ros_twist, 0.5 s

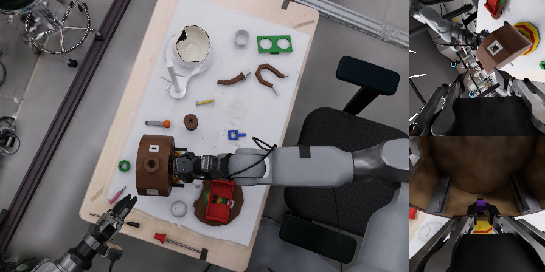R 512 -185 75, 63 44 -64, 57 -82 0, 22. L 511 -72 234, 1 -97 -26, 38 24 -89, 56. Camera 399 -233 1037, 8 -11 -99, -78 -62 1

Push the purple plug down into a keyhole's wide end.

right_twist: {linear: {x: 0.001, y: 0.000, z: -0.010}, angular: {x: 0.00, y: 0.00, z: 0.00}}
right_gripper: {position: 0.000}
left_twist: {linear: {x: 0.000, y: 0.000, z: 0.000}, angular: {x: 0.00, y: 0.00, z: 0.00}}
left_gripper: {position: 0.056}
